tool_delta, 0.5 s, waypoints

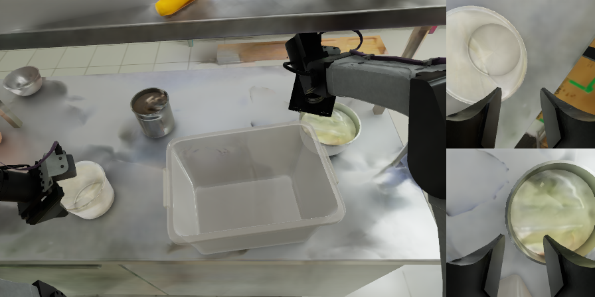R 185 556 503, 26 76 59, 93 -3 -36, 47. L -412 565 268, 43 86 28, 45 7 -89, 47. Camera 700, -6 82 57, 100 8 0

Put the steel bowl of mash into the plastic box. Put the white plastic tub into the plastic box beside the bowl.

R490473506493495501499 L500503500499500499499
